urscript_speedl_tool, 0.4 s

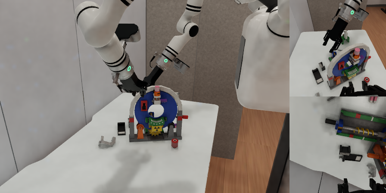R -16 344 918, -60 79 -11, 26 6 -96, 51. L -22 258 684, 25 71 66, 94 -1 -35, 25. Camera 515, 0 37 93, 100 0 0

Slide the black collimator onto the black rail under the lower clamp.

speedl(in_tool([0.070, -0.035, 0.117, 0.01, -0.23, 0.16]), a=5) # right
rq_move(44) # right
speedl(in_tool([0.000, 0.000, 0.000, 0.00, 0.00, 0.00]), a=5) # left
rq_move(157) # left
